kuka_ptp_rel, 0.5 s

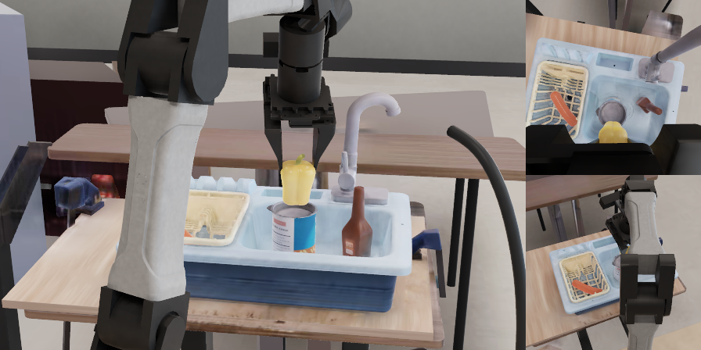R joints -21 105 104 -71 -12 -30, 353 -125 184, 35 8 -93, 19 -98 -1, 40. Camera -678 -242 540, 93 15 -34, 16 -99 0

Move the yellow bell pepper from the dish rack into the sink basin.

PTP_REL {A1 -7.92, A2 3.03, A3 -2.67, A4 2.64, A5 -4.00, A6 -12.51}
GRIP(35.5)
